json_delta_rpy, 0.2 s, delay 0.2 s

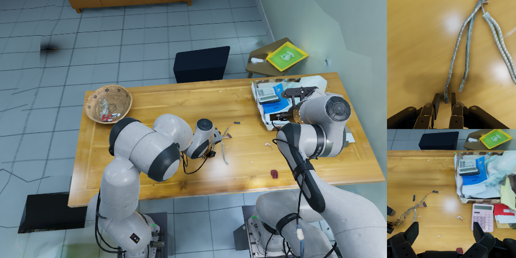R 351 -356 396, 48 1 -88, 1 -100 -1, 89. L 359 -27 14, 0 0 -100, -45 -89 0, 24. Camera -130 39 1227, 48 -2 -88, -7 -100 -2

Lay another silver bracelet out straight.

{"left": {"position": {"x": -0.5, "y": -0.2, "z": -0.2}, "grip": 0.24}}
